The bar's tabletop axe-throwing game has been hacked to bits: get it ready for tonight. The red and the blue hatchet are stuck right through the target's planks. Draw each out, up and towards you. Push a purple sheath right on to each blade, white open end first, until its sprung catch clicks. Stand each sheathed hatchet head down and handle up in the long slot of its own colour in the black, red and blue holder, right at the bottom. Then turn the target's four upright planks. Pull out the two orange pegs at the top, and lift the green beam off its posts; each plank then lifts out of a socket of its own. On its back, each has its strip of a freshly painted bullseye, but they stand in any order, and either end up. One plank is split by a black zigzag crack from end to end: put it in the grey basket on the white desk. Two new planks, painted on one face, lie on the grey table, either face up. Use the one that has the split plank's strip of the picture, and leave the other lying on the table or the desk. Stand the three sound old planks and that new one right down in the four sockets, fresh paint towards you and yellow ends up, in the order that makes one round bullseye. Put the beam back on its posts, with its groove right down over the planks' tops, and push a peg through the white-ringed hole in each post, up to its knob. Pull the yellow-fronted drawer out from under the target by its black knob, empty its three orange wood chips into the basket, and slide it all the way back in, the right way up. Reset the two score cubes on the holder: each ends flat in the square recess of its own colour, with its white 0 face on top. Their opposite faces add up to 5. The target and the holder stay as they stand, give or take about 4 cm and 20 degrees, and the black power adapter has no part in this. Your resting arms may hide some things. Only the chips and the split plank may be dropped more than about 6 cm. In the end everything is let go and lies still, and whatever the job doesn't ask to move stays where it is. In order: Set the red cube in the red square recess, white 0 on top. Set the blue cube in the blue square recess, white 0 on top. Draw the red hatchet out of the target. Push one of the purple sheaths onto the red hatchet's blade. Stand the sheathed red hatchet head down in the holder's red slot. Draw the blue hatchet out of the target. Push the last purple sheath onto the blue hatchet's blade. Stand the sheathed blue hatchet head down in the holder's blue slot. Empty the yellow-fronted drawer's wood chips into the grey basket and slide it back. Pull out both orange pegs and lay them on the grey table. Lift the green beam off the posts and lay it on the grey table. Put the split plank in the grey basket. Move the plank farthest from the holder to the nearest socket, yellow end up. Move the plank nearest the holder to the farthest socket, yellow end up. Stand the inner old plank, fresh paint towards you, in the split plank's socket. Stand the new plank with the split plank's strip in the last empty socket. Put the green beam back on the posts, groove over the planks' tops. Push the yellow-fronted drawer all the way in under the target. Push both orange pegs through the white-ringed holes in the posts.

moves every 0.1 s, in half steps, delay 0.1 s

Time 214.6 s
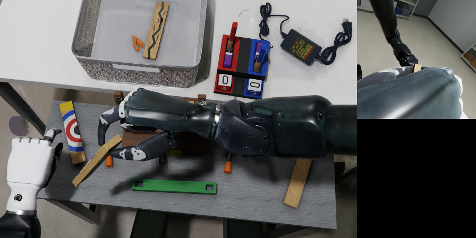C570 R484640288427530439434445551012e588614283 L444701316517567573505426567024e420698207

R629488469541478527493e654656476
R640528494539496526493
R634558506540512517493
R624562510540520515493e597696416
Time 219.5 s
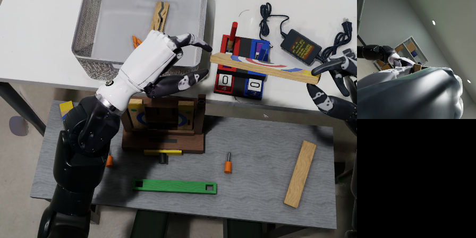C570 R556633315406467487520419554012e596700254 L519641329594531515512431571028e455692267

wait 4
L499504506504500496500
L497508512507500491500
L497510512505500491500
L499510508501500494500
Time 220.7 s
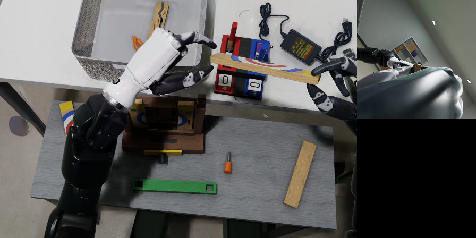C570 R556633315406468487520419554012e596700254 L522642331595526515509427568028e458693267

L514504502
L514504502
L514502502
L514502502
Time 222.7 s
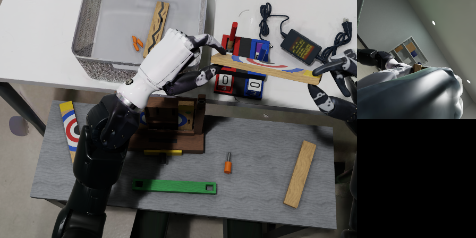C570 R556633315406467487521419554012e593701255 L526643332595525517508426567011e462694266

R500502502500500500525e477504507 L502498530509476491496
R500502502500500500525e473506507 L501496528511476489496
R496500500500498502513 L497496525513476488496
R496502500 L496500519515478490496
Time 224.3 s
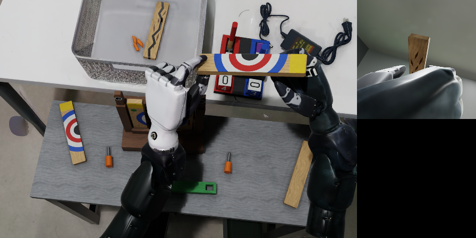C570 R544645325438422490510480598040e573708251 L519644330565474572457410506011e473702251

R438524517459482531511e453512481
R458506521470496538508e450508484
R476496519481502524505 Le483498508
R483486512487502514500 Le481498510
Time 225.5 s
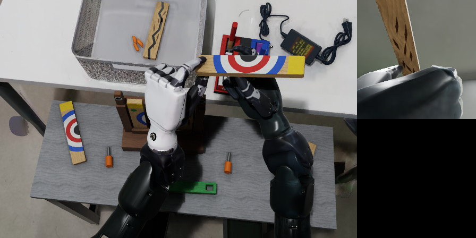C570 R532646329457410507503506600047e562709249 L519645330565475572458409507011e470702252

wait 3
R500506498501504506500
R500512496503510510500
R493514491506514515500e483512476
R486518486506516519500e476514471
R493520491504514516500
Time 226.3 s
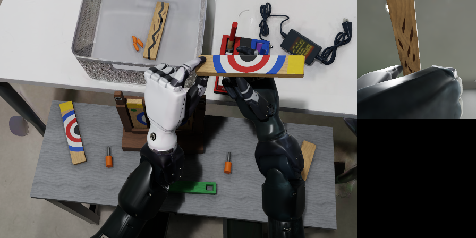C570 R532646327466406505512500599047e559710246 L519645330565475572458409507011e470702252

R497520492502512514500
R493514495501508508500
R493508493501504506500e503504492
R491486495e517500506
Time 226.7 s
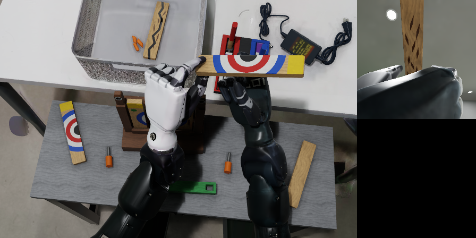C570 R531648326473404505519500598048e556711244 L519645330565475572458409507011e470702252

R492472501
R498470502
R494470497
R494486499e518496512
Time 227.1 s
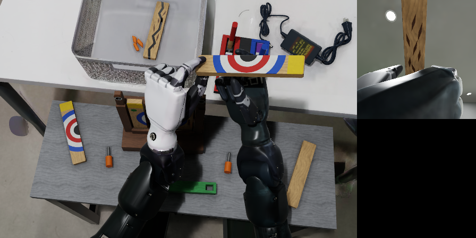C570 R530644327473404507520501598048e558711245 L519645330565475572458409507011e470702252

R496496500e523498511
hold
R506500503
R500500502500500500460
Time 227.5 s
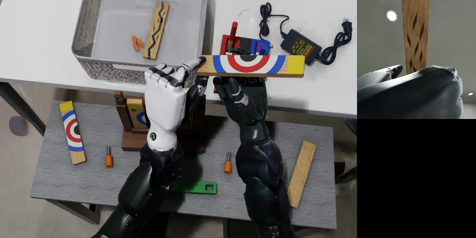C570 R530643326472404506519500598048e560710246 L519645330565475572458409507011e470702252

R500500502500500502460
R500500500500500500473
R500500500500500500474
R500500500500500500474
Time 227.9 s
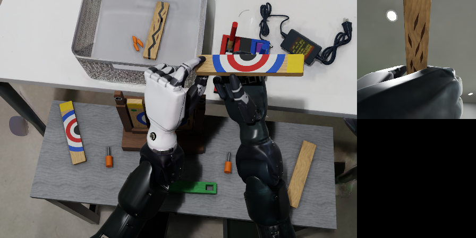C570 R530643326472404506519500598032e560710246 L519645330565476572458409507011e470702252

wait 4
L500498498500500500525
L500498498500500500525
L500498500500500500511
L500504502
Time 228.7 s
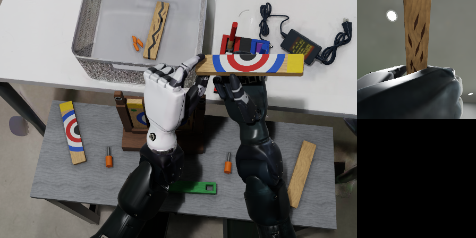C570 R529643326472404506519500598032e560710247 L519644330565474572458410506023e469702251

L486512486
Re515498504 L470518469e462516470
R485512496503492488490e533498508 L475524457494502503500e455520459
R473522491507486475490 L484532453493506507500
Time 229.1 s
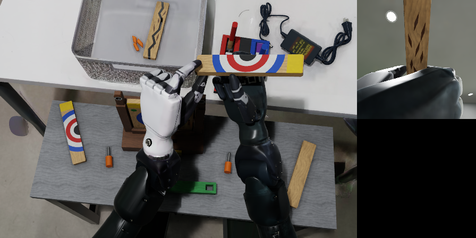C570 R528644326471405505518500598032e563710247 L516645325565475571458409506023e466704248

R478544482510478465490 L499532444489510511500
R483562476509472457490 L505530441487514514500
R503574475507472455490 L509524420482522520500
R517576474507474455490 L509520404477530529500
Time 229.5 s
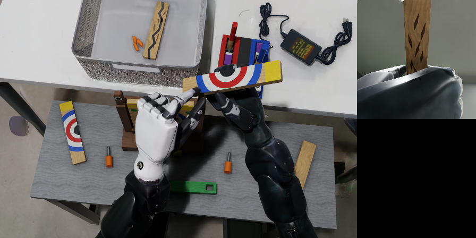C570 R524655321448415491497491600032e576709248 L518650313575488565469407519023e456706240

R525580473506472451490 L507508405480536537505
R529582474506470447490 L506500417483540544505
R534586480503472443490 L508502447486540550505
R534586484501472439490 L513500470490540554500e426444587
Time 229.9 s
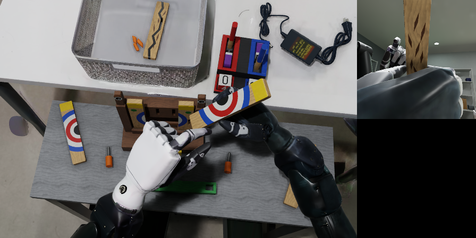C570 R526672315426437474472493596032e593704250 L521652296590520539504408538026e441703241

R537592488495470438490 L513504509491536557500e443426617
R539594493493472436490 L510502535491532557500
R548594496489474439490 L510494567487526558500
R554592496483476442490 L508486588482522556500
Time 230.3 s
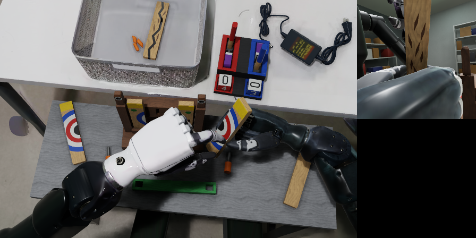C570 R532693310414470459453516587032e606693255 L524657299580559510550425543026e432687262

R560574495482482452490e542432533 L515474597476518549500
R562554495483488462490e537438526 L522470598469516544500
R552524500491494475490 L534482583462516539500
R539504504496496486490 L543496572460516533500
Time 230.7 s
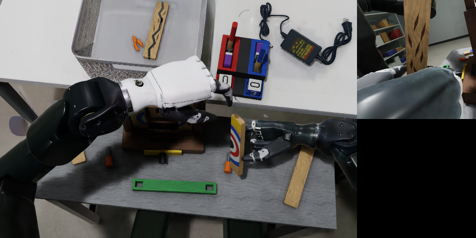C570 R542706309412489454453540579032e612684259 L527656317557580483575458551026e437664284

R518500500497498494490 L550524547457516531500
R506500499 L552548530457512529500
Re509482507 L546560511465510526500
Re509478509 L538564500471508524500
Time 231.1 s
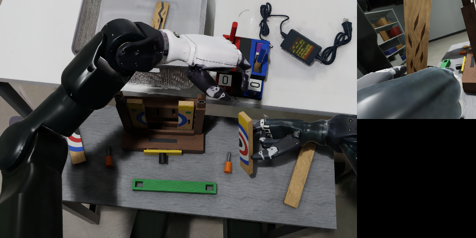C570 R544707308413489452453543577032e614681260 L535665324537581454585489551026e452653294

R502496504 L529560489478508519500
R503492508 L524558485482506514500
L516548484487504510500e519494504
R498504496 L512540484491502507500e506492503
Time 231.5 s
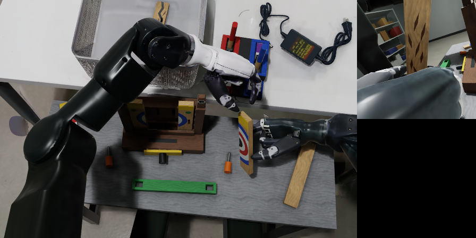C570 R545706309412490453453542578032e615679261 L540676321527576441588506548026e460652295

L504524496499502506500
Re505488505 L498508502
Re505488505
R502498504
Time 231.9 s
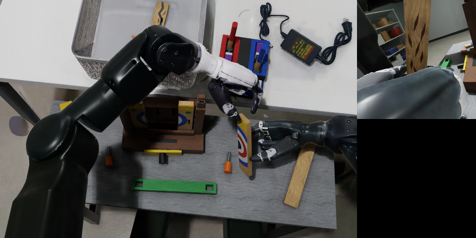C570 R544707308413490452453543577032e615678261 L540680320525576441588508547026e461652295

R502496502
hold
hold
hold
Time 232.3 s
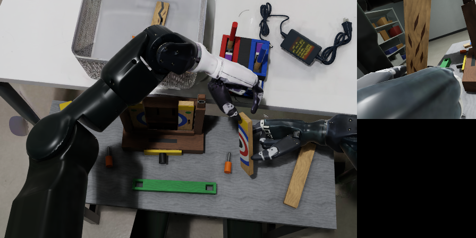C570 R545707309412491453453543578032e616677261 L540679320525577441588508547026e461652295

hold
hold
L501508494
L503514490
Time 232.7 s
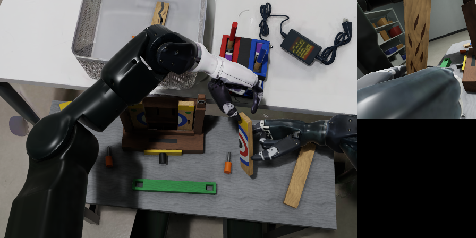C570 R545707309412490453453543578032e616677262 L541679320525577441588508547026e461652295

L502518486
L501520488496498500500
L499516492
L499514494e492498501
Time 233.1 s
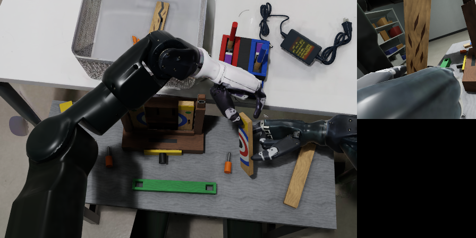C570 R545707309412490453453543578032e616677261 L541681318525576440588507546026e461653295

L501514494e492498501
L497514494500500502500
L500506498
L500502500502500500500
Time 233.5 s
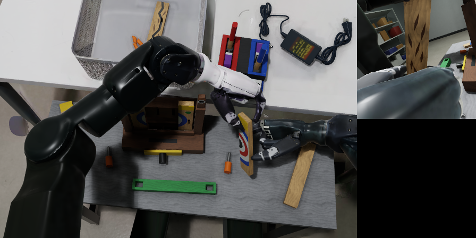C570 R545707309412490453453543578032e616677261 L542683317525576440588507546026e460653295

hold
hold
L498502500500500500470
L498502500500500500470
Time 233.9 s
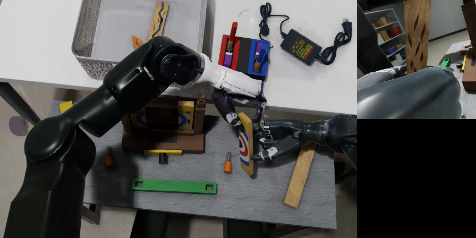C570 R545707309412490453453543578032e616677261 L542682317525576440588507546011e460653295

hold
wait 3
R500500500500500500525
R500500500500500500525 L500500500
R498500500500500500519
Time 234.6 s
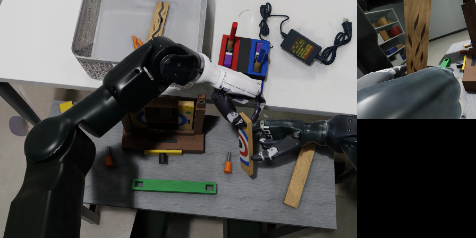C570 R545707308412490453453543578041e616677262 L542683317526576440588507546011e460653295

R500500500500500500506 L500500502
hold
hold
R517502510
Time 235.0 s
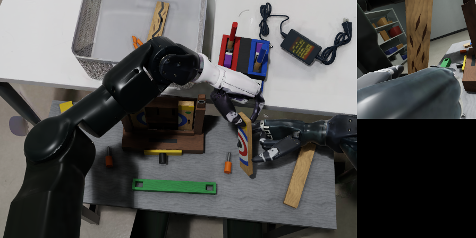C570 R545707309412490453453543578043e616677262 L542683317526576440588507547011e460653295

R537504522500498502500
R558506527508506499500e509480505 L514482496504496496496
R568506528515514494500e525480489 L528464495507492493496
R583498520527518491500 L508466503510480501496e472482503
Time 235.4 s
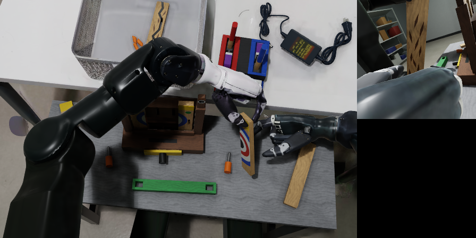C570 R553707313411492454455538581043e618675261 L544680316528576442587504548011e458653295

R599494517537524488500 L480474514509468509496
R602498498543526485500 L460480517510468513496
R599500482546524480500 L459480513511472511496
R578502465552522476500 L470484504509480507496
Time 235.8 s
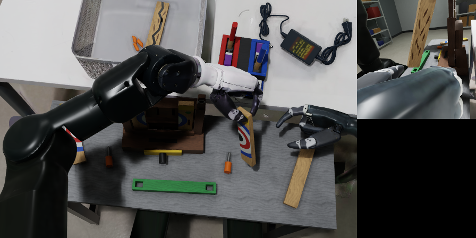C570 R569703317405513470472511595043e629672250 L540676318534581453575507566011e451648295

R559506453555520471500 L480488498504486504496
R532526446551522470500e545512390 L484492500504488504496
R514544448547528468500e528530394 L473492513511490511496
R505566455537538471500 L473484507511486511496
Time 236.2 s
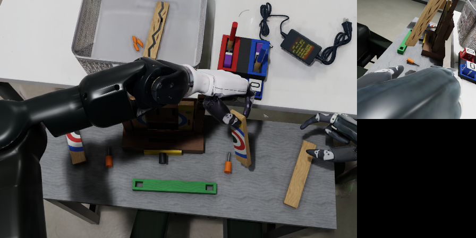C570 R576703313409541500488471595044e637673233 L537675318537583458569506573011e445633296

R504578461529544474500 L473482495509482509496e495356495
R521566475529548474500 L463482492514480514496
R530554482529548474500 L463480490516480514496
R540538481525544475500 L461490480514478514496
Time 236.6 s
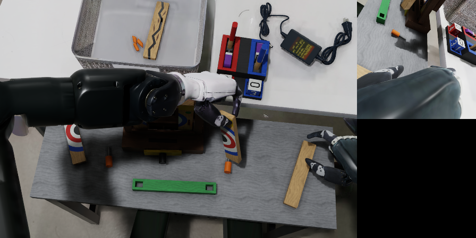C570 R582713311427554542510447584044e636682220 L532673315539586466556507582011e445610294

R544524479523540473500 L457500477514474516496
R546510477523532473500 L444514488514470520496e550410476
R536518464516526478500 L438524501514468520496
R533526452510524481500 L434532518513466521496
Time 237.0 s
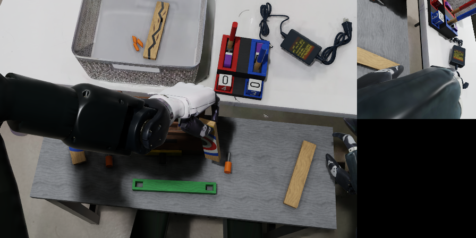C570 R593710311453555569512426567044e629693208 L521676314536592482534505594011e451595291

R537514451510522481500e438554421 L429538529511466521496e542482497
R524514461505516487500 L436534538512470519496
R507520471498508496500 L447524543512474515496
R500514484 L464518538507482509496
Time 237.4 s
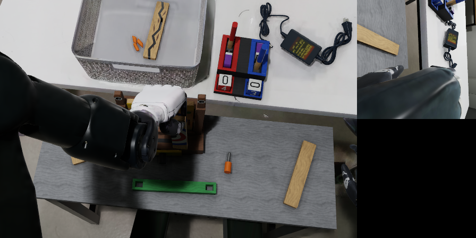C570 R599710304467554577511421560044e620701198 L509682321528596497512500599011e457592290

R503506492e468522482 L472516536503488506496e530494498
R502506496e468522484 L484512520500494504496e528490497
R493516493 L493504507
R491516493 L504496502
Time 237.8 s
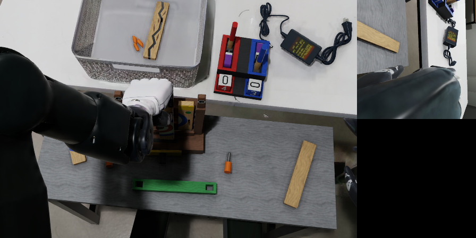C570 R600710304468554578511421560044e618703196 L504685325525597499506499600011e460592291

R498508496
R502504498
hold
hold
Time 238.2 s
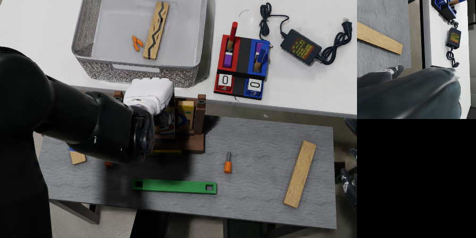C570 R599710304468555577511421561044e617703195 L505685325525597499506499600011e461592291

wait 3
L503500508
L506500515502502498496
L507498525
L503500526e532490496
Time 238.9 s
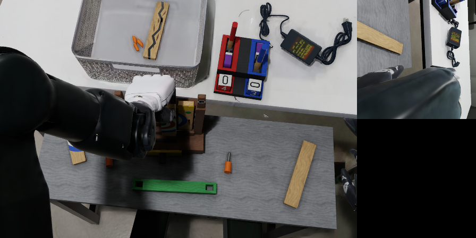C570 R599711303468555577511421561044e617704195 L506684328526597500506499600011e462592291

L501500522e536488494
L500500518
L502498516
L499500512
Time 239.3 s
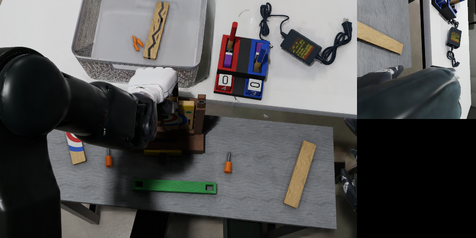C570 R599711303468555577511421561044e617704195 L506685331526597500507499600011e465591290

L499508506
L498512502
L498514502
L498510504
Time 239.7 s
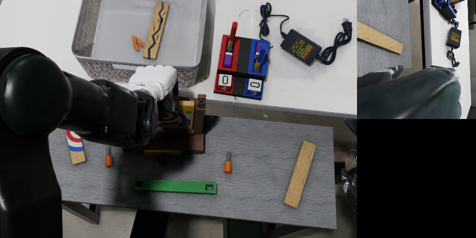C570 R599711303468555577511421561044e617704195 L506685332526597499507499600011e466591290

L498506502
L498502502
L498502502
L498502502
L498502502
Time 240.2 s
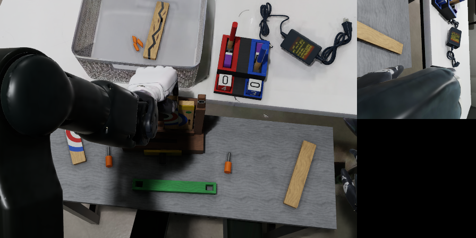C570 R599711303468555577511421561044e617704195 L506686332526597499507499600011e466592291

L498500504
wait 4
L496500502
L494498501502498502496
L496502500
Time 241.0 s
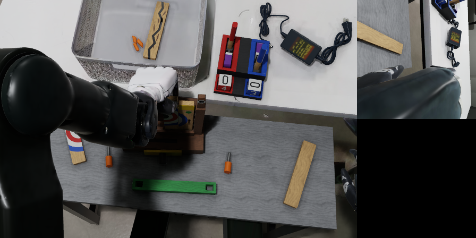C570 R599711303468555577511421561044e617704195 L506686331526597499507499600011e466592291

L496504502
L498502502
L496502502
L496500502
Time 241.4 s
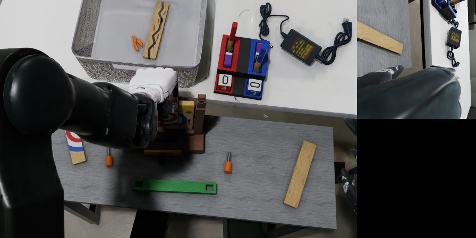C570 R599711303468555577511421561044e617704195 L506687332525597500507498600011e466593291

hold
hold
hold
hold
L498498500
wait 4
L498502500
L498508502
L498508502
L498510502
L500500500
hold
L500500498
hold
L500492500
L500484500
L498494498
L502504498
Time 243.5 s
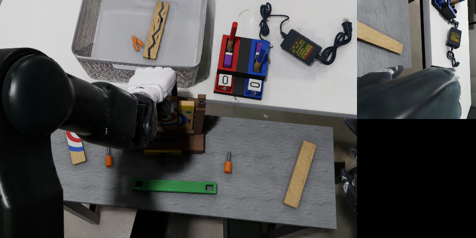C570 R599711303468555577511421561044e617704195 L506686332525597500507498600011e466593291

L504508498
L504504500
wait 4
L502504500
L502506498502500500496
L502506498
L502504498
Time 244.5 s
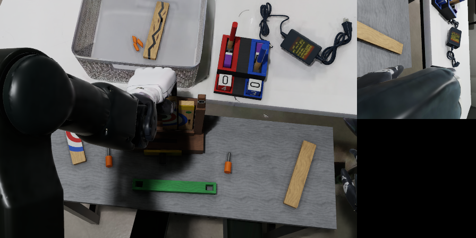C570 R599711303468555577511421561044e617704195 L506687332525597501507497600011e466593291

hold
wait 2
L504498500502500498496
L504496502504500500496
L502500502
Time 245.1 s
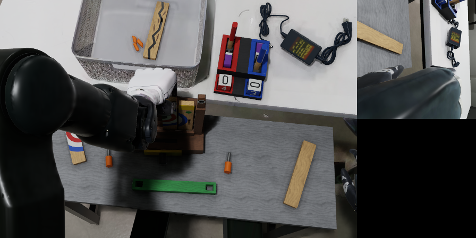C570 R599711303468555577511421561044e617704195 L506687332525597502506496600011e466593291

L502504504
L502506504
L500506504
L500508504
